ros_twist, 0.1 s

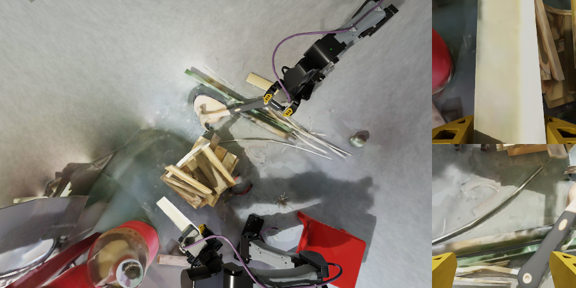R 128 -118 221, 16 56 -81, 97 -26 2, 71. L 227 415 250, 60 -21 -77, -39 -92 -5, 45. Camera 233 219 1007, 6 -15 -99, -92 -39 0

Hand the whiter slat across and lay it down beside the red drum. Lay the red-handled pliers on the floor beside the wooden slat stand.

right_twist: {linear: {x: 0.000, y: 0.000, z: 0.000}, angular: {x: 0.00, y: 0.00, z: 0.00}}
right_gripper: {position: 0.071}
left_twist: {linear: {x: 0.112, y: 0.070, z: -0.211}, angular: {x: 0.09, y: 0.05, z: 0.17}}
left_gripper: {position: 0.000}
